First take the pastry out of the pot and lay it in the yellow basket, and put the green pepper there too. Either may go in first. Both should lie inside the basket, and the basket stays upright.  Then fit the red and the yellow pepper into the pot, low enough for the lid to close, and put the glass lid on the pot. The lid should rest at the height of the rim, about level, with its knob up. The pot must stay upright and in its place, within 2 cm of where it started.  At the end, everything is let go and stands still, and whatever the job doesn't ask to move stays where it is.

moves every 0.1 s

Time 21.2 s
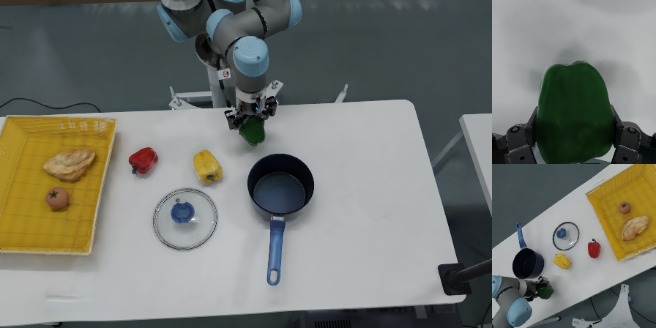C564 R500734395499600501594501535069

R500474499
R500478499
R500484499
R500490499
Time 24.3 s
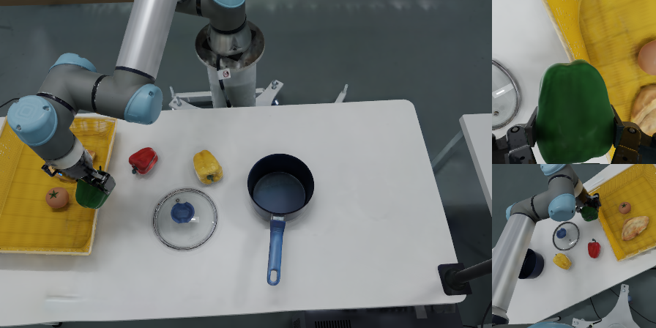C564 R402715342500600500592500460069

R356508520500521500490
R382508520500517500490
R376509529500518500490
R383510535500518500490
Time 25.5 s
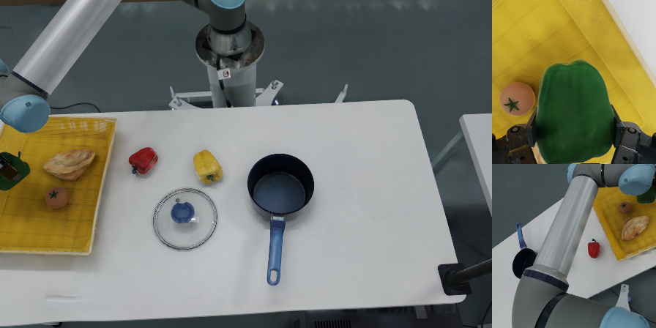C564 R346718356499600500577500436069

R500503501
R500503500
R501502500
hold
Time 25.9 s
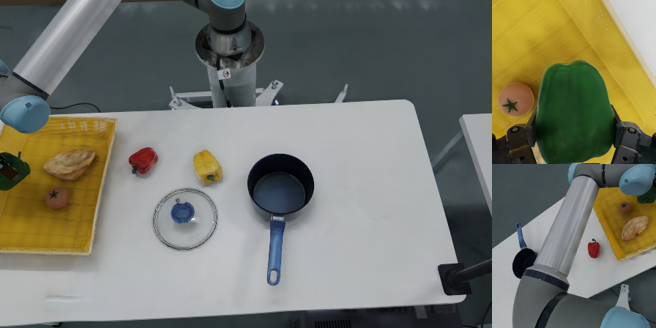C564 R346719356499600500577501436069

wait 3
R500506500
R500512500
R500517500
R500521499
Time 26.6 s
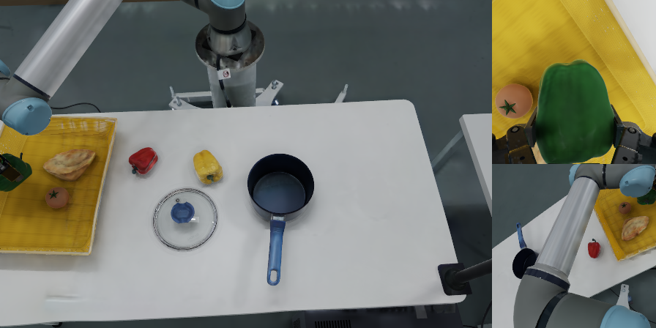C564 R346721356500600500577501436069

R500523499
R500524499
R500524499
R500525500
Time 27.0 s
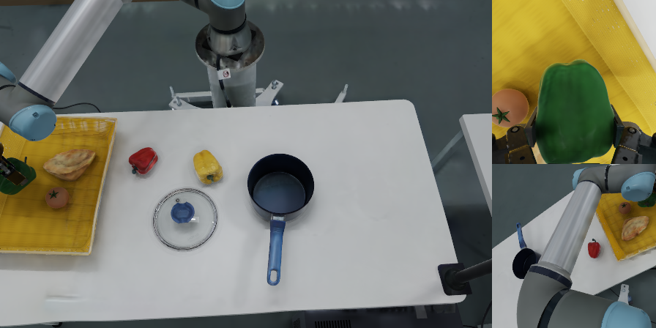C564 R346727356500600500577501436069

R500520500
R500520500
R500521500
R500521499
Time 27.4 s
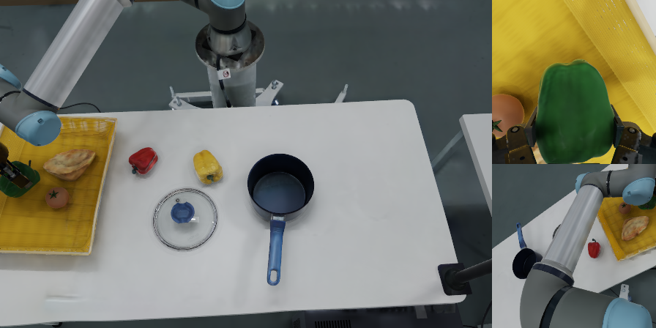C564 R347732356500600500577501436069

R500519499
R500517499
R500513499
R500510500
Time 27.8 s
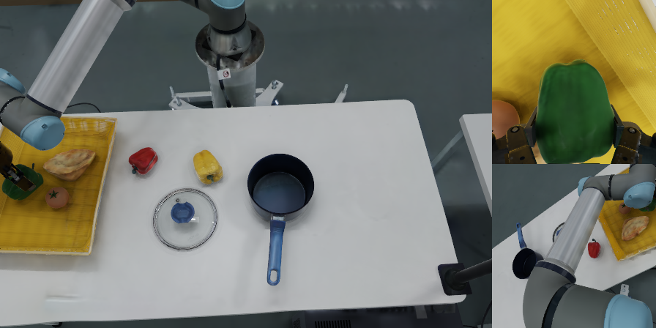C564 R347736356500600500577501436069

R500507500500500500520
R500504500500500500520
R499502500500500500520
R499500499500500500520
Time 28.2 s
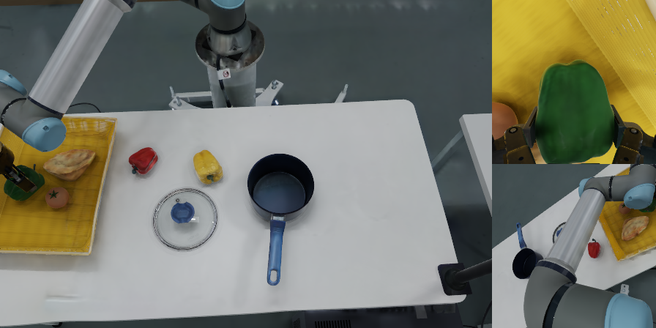C564 R347738356500600501577501436078

R499494499500500500517
R499487499
R499481499
R499476499
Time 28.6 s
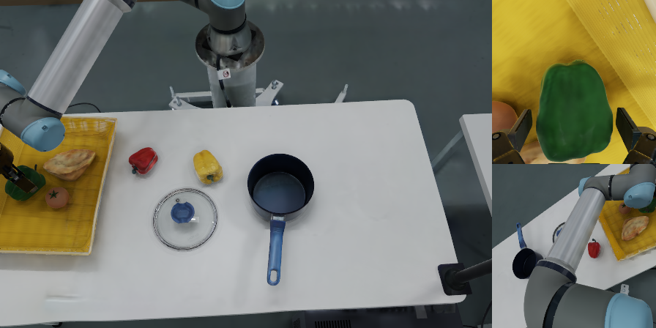C564 R347736356500600501577501436088

R499472499
R499471499
R499471499
R499471499
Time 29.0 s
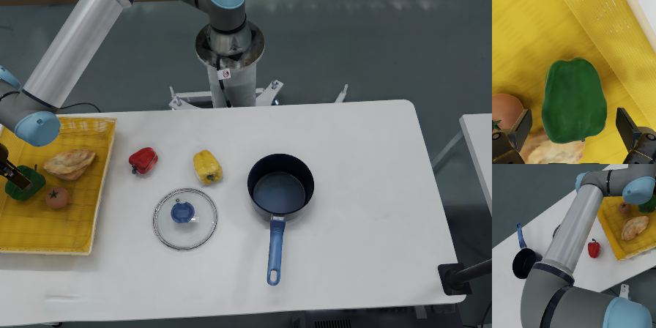C564 R347731356500600501577501436088

R499477499
R499483499
R500488499
R500492499
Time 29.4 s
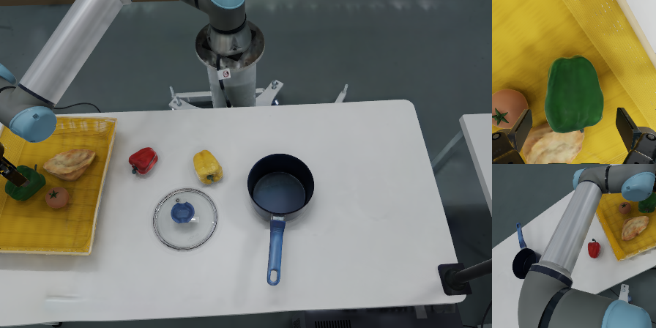C564 R347727356500600501577501436088

R500494499
R500497500
hold
hold
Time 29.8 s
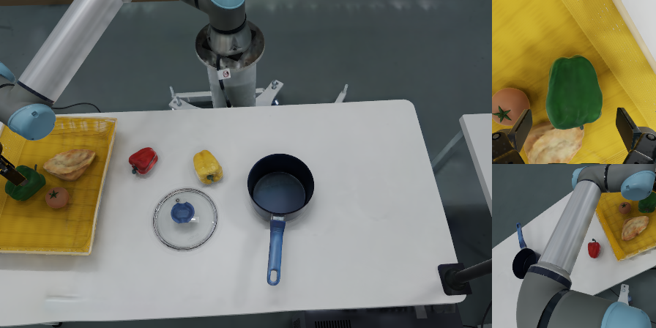C564 R346725356500600501577501436088

hold
R500502500
R500503500
R500502500
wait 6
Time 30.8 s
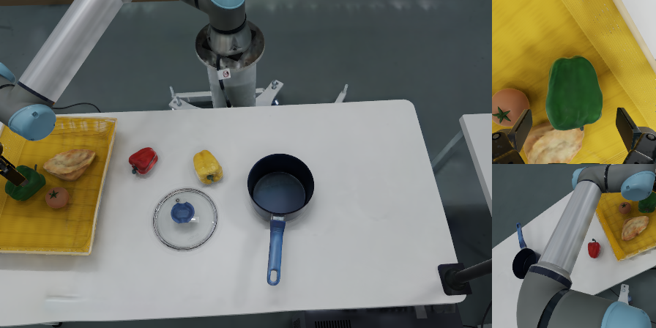C564 R346726356500600501577501436088

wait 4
R505498499
R521496497500502500500
R545493495500504500500
R573489495500506500500
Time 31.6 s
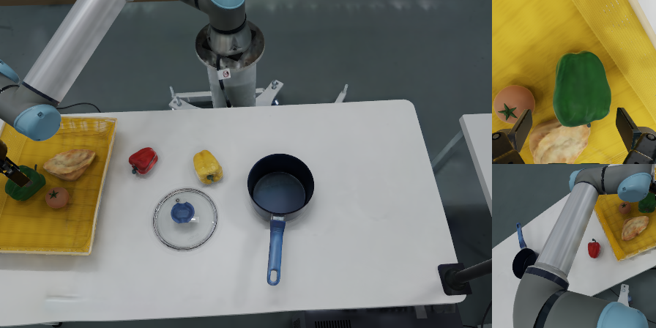C564 R349726356500600501576501435088

R599487498500507500500
R621488505500509500500
R635490515499510500500
R607493516499508500500
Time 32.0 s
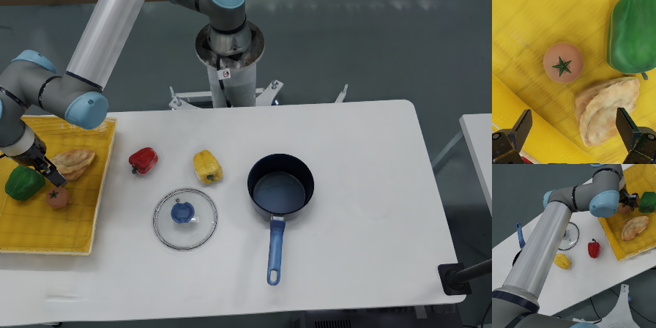C564 R378723356500600501571501430088

R610496526499508500500
R608500535500508500500
R610503543500509500500
R604505548500509500500
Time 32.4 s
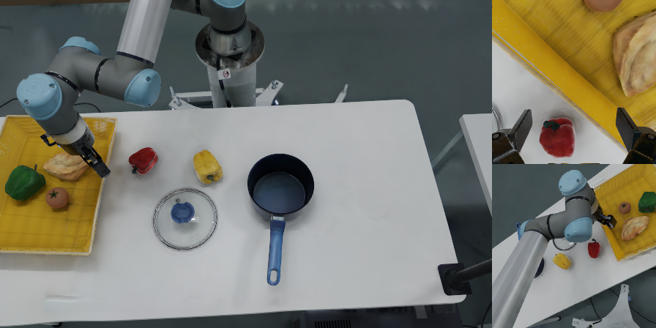C564 R401722361500600501567501426088

R589507547500508500500
R566506539499506500500
R543504527499504500500
R525502517
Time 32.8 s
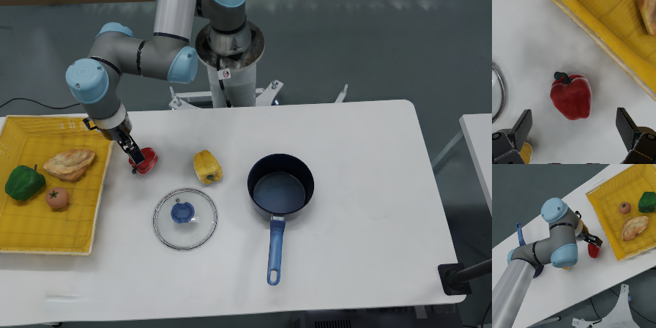C564 R422724372500600501562501422088

R513501509
R506500504
R503500502
R502499501
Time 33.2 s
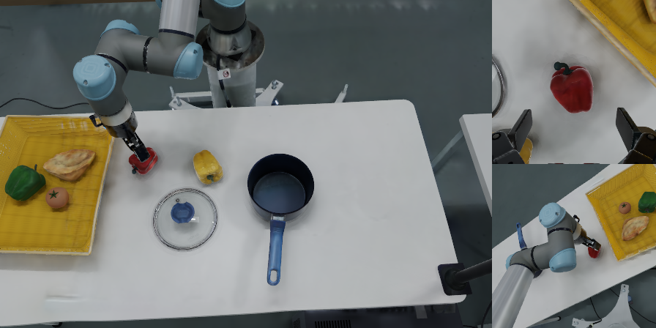C564 R424724373500600501562501421088

hold
hold
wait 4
R499507500
R499513500
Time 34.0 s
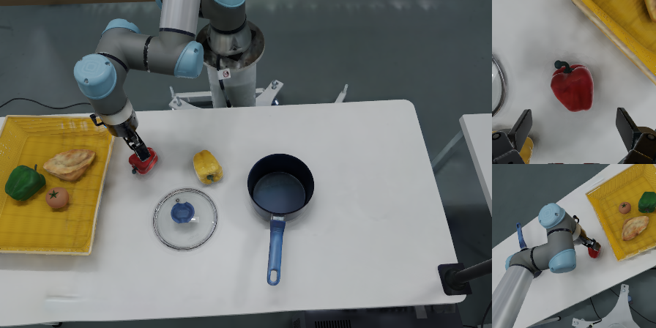C564 R424724373500600500562500421088

R499518500
R499523501
R499525501
R499526501
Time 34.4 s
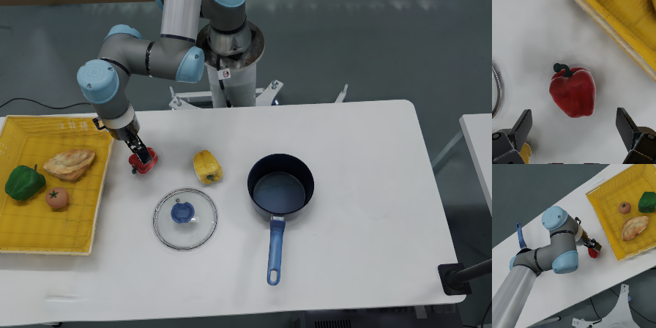C564 R424728373500600500562500421088

R500527501
R500527501
R500522501
R500522501
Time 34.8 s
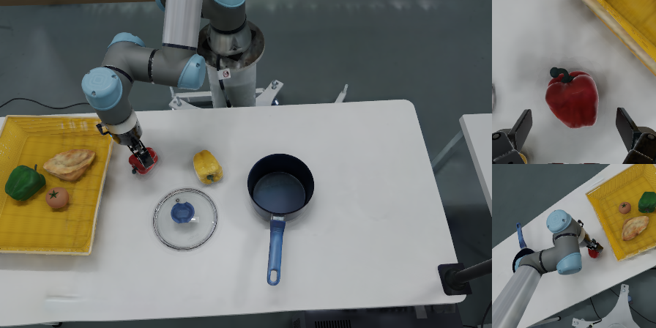C564 R424734373500600500562500421088

R500523501
R500519501
R499517501
R499515500
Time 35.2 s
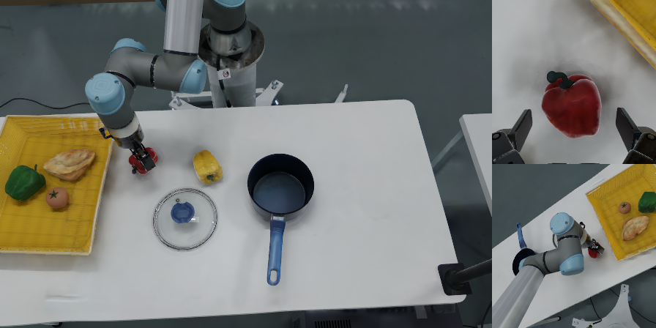C564 R424739373500600500562500421088

R499513500
R500511501
R500508501501500500460
R500506501501500500460
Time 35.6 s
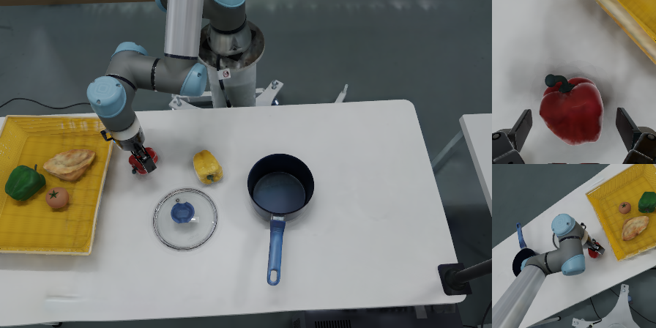C564 R424741373500600500562500421088

R500504501501500500460
R499502501
R499501501500500500460
R499501501500500500460
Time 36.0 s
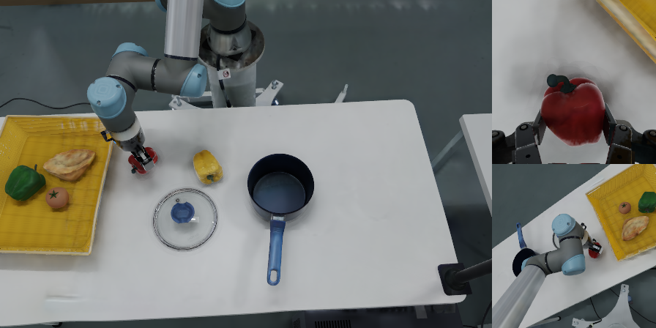C564 R424741373500600500562500421058

R500495501500500500460
R500489501500500500460
R500483501500500500460
R500477500
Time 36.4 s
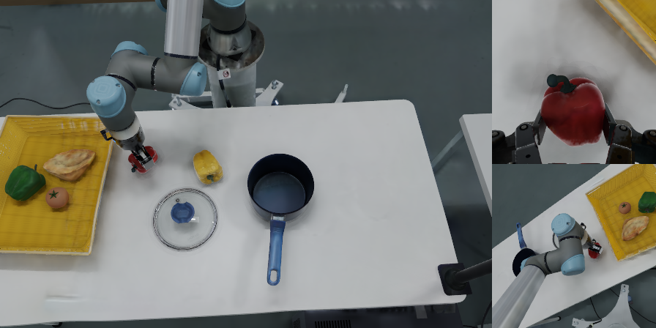C564 R424740374500600501562501421058

R499474499
R499478499
R499478499
R499478499
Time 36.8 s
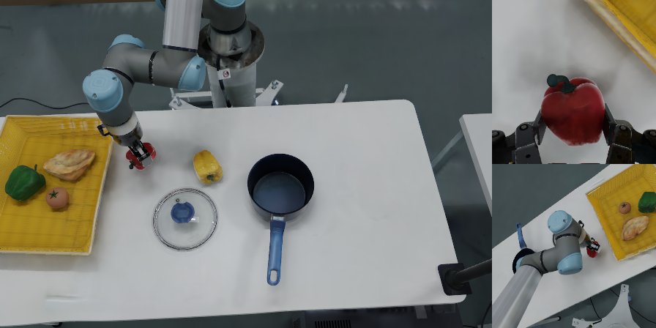C564 R424735374500600501562501421058

R499476499
R499475499
R500474499
R500473499
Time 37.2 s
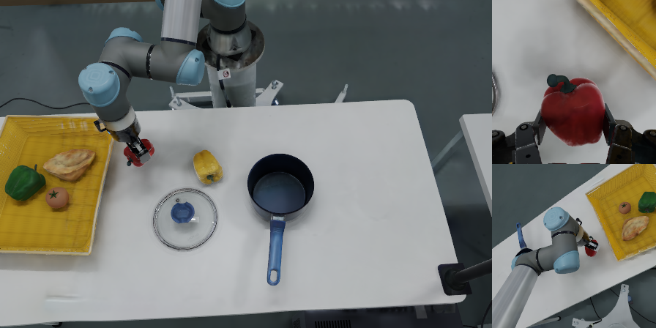C564 R424730374500600501562501421058

R500473499
R500473499
R500477499
R500483500
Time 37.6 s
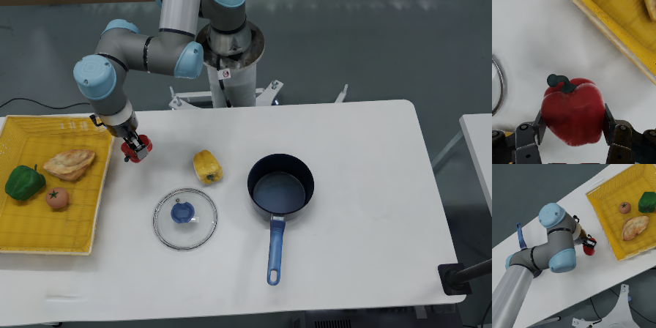C564 R424724374500600501562501421058

R500489500
R500493500
R500496499
R499497499
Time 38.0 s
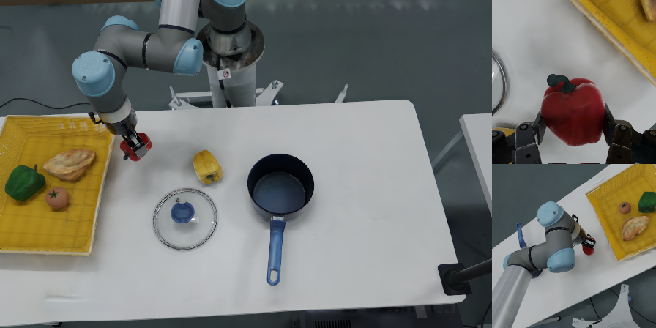C564 R424722374500600501562501421058

R499498499
hold
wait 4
R506500496500497499490
R523499486500490498490
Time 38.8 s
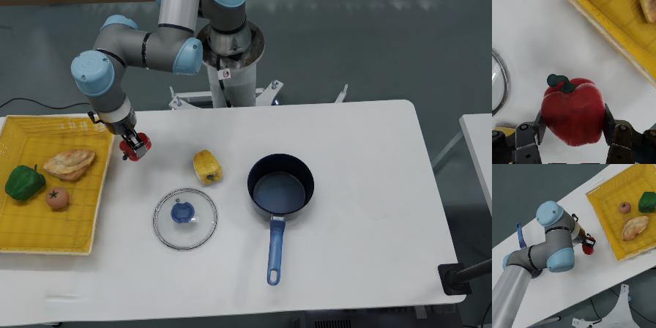C564 R424721373500600500562500422058

R550497472500478495490
R583495459500465492490
R616493449499452489490
R600494458499460491490
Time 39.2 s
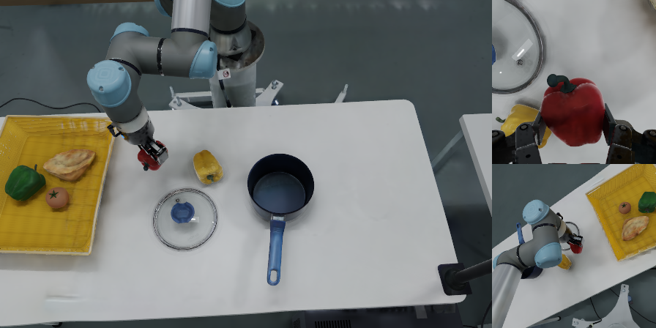C564 R441720364506600500580496439058

R621492458499452489490
R640490463498446488490
R616492472499456490490
R635490477498450488490
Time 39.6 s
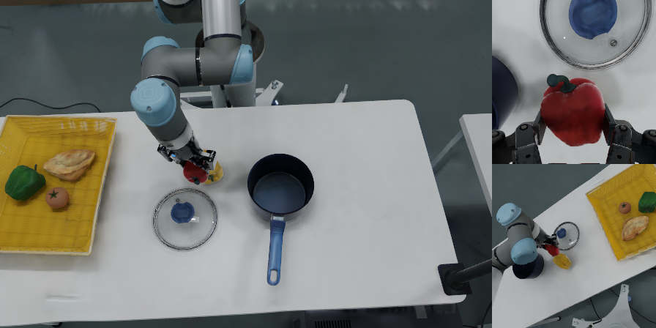C564 R466718355513599502595488471058

R600493487499463491490
R617492492499457489490
R628490498498454488490
R604492501499463490490
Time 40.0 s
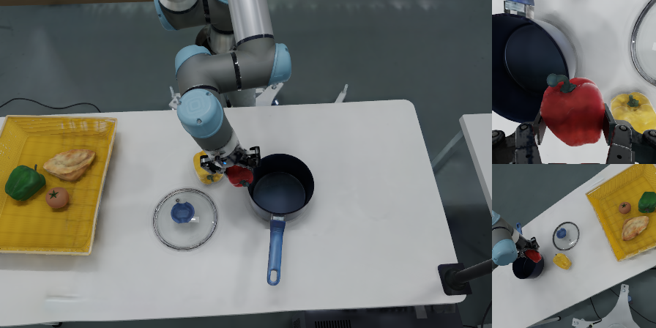C564 R497715352521597507597478511058

R607492506499462490490
R596492510499466491490
R580494510499472492490
R557496509499480495490
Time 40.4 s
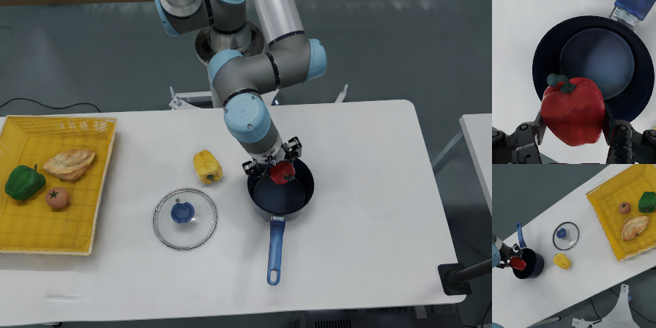C564 R520713353526596513588471538058

R535498506500488497490
R519500504500493498490
R510501502500497499490
R505502502
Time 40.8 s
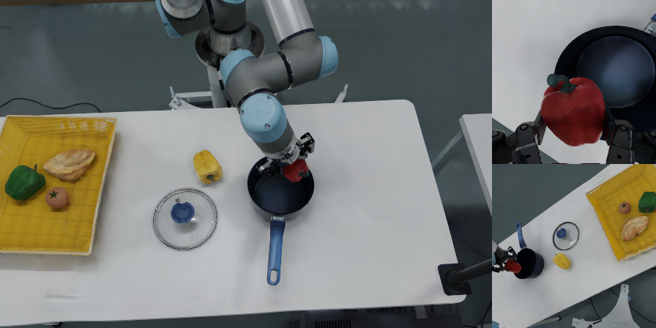C564 R526712354527595514584470544058

R503502501
R502502501
R501502501
R500502501
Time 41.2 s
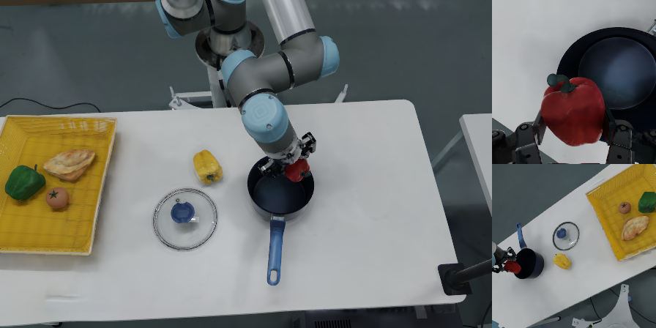C564 R527712354527595514584469545058

hold
hold
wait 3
R499505500
R499511500
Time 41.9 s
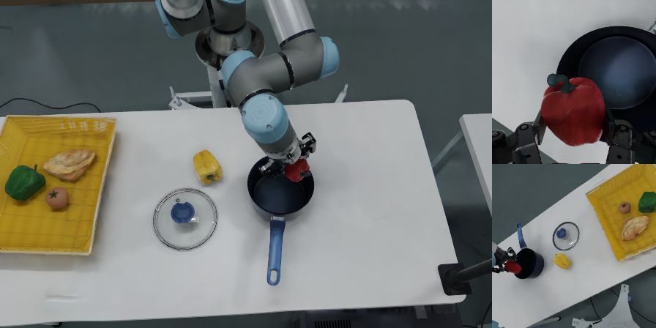C564 R527713354527595514584469545058

R499517500
R499521500
R499523499
R500524499
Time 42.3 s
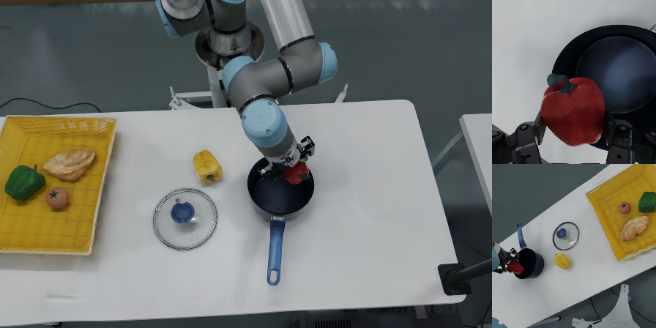C564 R527717354527595514584469545058

R500525499
R500525500
R500521500
R500521500
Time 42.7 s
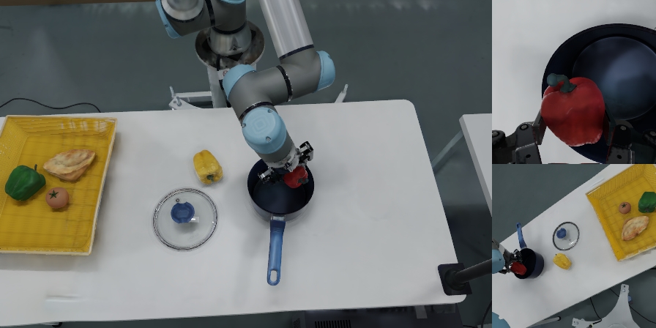C564 R527723354527595514584469545058

R500521500
R500522500
R500524500
R500524500
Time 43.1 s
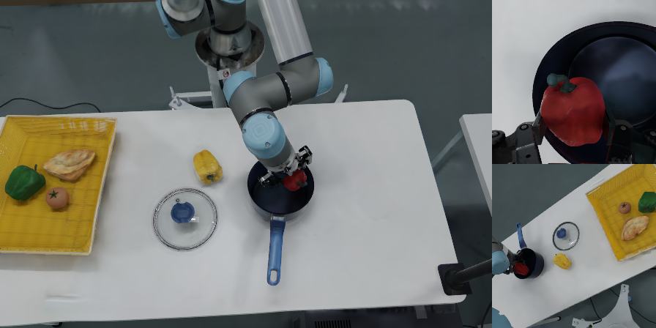C564 R527728354527595514584469545058

R500525500
R500525500
R500523500
R500520500
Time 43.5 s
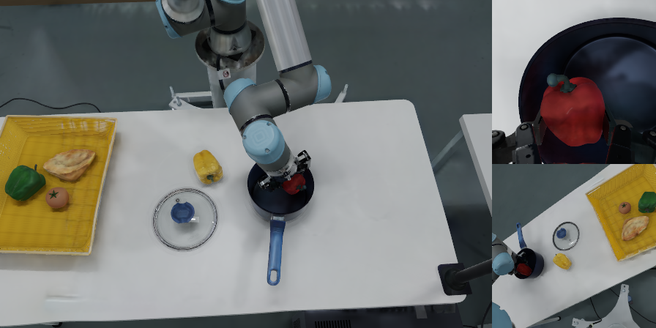C564 R527733354527595514584469545058

R499518500
R499514500
R500511500
R500507500500500500514
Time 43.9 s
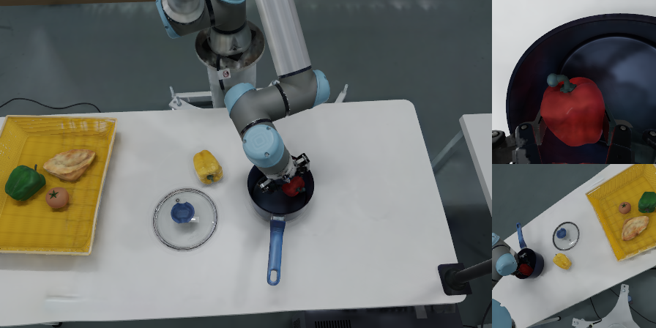C564 R527738354527595514584469545058

R500504500500500500508
R500502500500500500508
R500500500500500500508
R499494499500500500507
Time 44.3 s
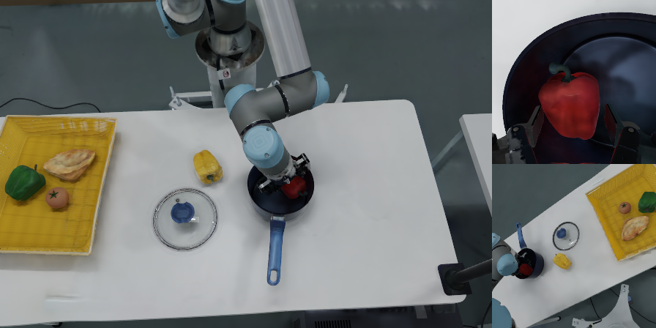C564 R527738354527595514584469545067

R498488499
R497482499
R497476497
R497473497
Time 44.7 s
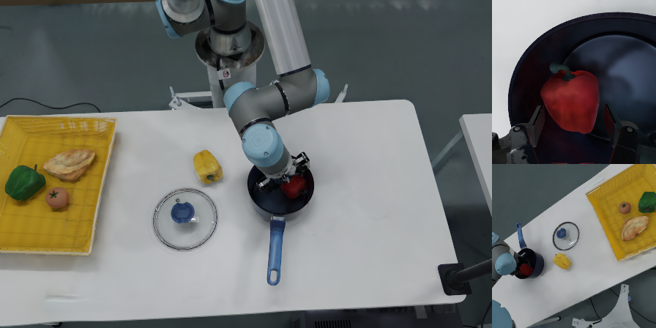C564 R526736354527595515584469544066

R497472497
R497472497
R498474497
R497474497500499500522
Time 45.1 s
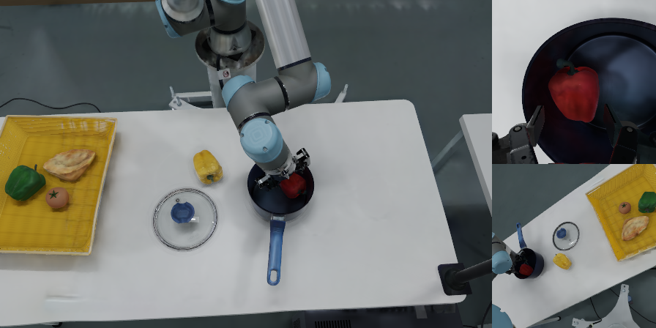C564 R526730354527595515584469544066

R496474497500499500522
R494474496500499500522
R493473496500500500522
R493473495499500500510
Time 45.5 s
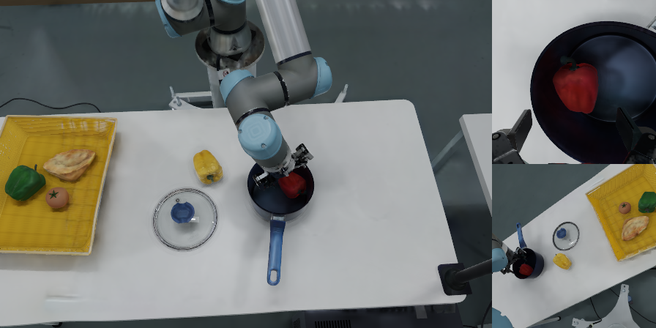C564 R524725353527595515584469545088

R494478496
R496484497
R498489498
R499493498
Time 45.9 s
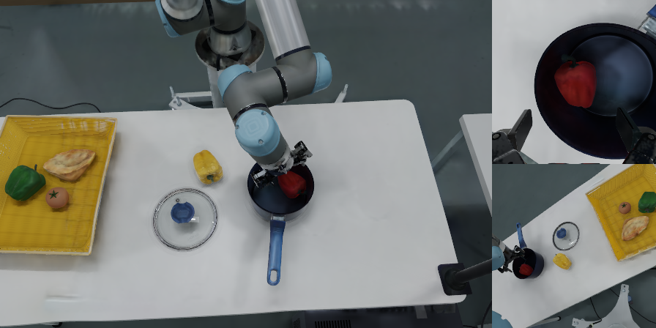C564 R523721353527595515584469545088

R499495499
R499496499
R500497499
hold
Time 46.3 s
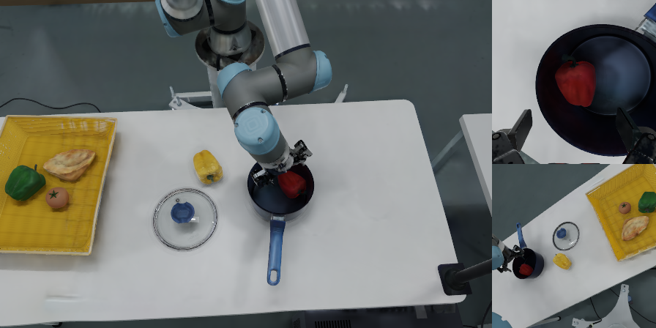C564 R523720352527595514584470545088

hold
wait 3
R483505503499500502500
R442512509495500507500
R390521521490499515500
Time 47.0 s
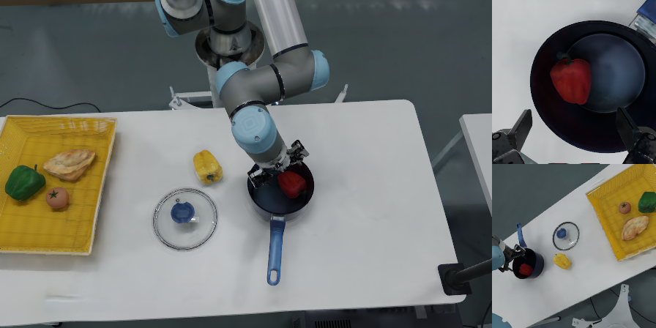C564 R518720353525596513585472545088

R398519520491499514500
R368523534489499519500
R400517529492499515500
R388518539492499517500
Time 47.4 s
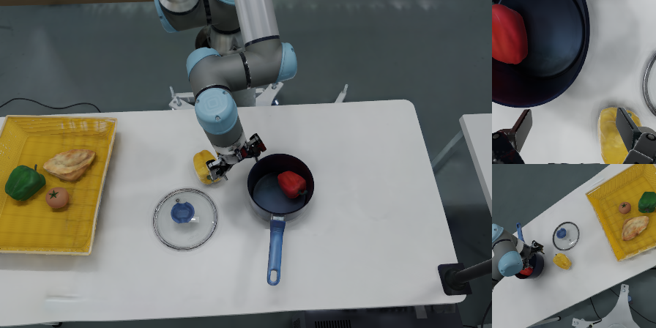C564 R491725359511599505587488548088

R402515538494499515500
R426512530496500512500
R451508521497500508500
R473504512499500504500
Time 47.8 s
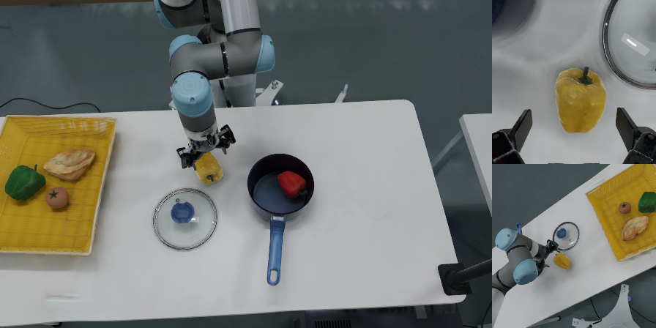C564 R472728366501600501587499549088

R487502507
R494501504
R497501502
hold
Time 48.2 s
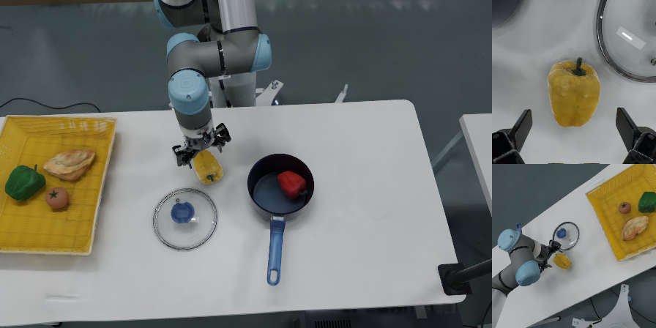C564 R469729368500600501587500549088

hold
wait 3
R501506500
R501512500
R501518500
